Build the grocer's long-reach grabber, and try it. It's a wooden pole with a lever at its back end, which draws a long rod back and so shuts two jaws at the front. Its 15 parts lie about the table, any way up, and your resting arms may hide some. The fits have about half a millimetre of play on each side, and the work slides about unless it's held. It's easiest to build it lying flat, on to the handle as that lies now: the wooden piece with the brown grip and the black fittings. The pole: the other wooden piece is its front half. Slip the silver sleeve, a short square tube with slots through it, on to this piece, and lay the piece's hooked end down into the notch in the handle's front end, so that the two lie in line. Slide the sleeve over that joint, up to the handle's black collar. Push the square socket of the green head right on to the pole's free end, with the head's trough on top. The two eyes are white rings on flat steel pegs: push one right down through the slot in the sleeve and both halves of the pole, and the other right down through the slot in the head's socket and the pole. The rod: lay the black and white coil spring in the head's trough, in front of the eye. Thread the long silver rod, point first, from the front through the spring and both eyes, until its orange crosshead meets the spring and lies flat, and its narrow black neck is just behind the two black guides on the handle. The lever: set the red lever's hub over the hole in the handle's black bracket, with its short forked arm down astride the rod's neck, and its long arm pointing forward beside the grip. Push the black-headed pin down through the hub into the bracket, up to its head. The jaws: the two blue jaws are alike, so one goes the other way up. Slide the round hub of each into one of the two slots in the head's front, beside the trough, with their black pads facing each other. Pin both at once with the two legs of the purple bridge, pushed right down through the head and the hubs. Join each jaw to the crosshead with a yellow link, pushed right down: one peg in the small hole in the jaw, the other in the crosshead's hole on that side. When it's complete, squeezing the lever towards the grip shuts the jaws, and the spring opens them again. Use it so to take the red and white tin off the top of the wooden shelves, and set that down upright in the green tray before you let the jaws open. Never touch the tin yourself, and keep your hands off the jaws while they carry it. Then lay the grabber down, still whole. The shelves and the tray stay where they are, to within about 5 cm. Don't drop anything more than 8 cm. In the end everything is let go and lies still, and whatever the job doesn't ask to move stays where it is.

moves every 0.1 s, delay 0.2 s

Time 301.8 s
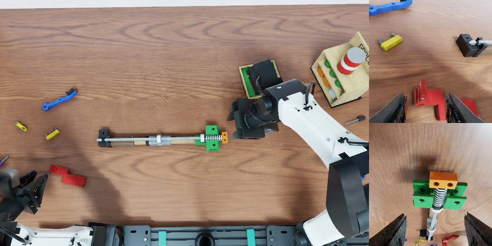C571 R524707314455589499508503400050 L394709289545550574589469467031

L497500500439516508500
L495500498439511517500
L492500498441508524500
L492500498443507532500
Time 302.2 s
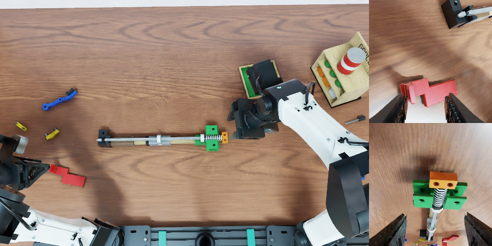C571 R524707314455589499508503400050 L397708294556580524582453467031

L490499499446506537500
L488497501449508541500
L486496503452509543500
L483500504462508539500
